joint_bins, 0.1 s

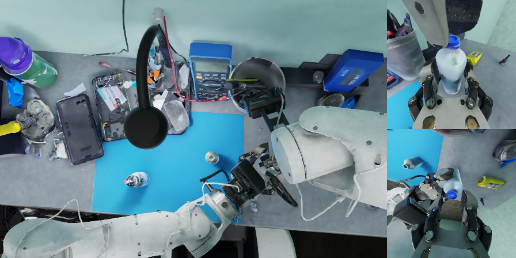R joints 37 -58 -41 -118 47 45 44, 318 -134 159, 0 0 -100, 33 -94 0, 43. L joints 53 -72 6 -87 46 32 26, 319 -142 85, 65 -76 -2, -76 -65 1, 56. Camera 290 1 890, 11 6 -99, 1 -100 -6

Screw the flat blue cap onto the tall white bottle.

128 128 128 128 128 128 128 93 128 128 128 128 128 128 128 33
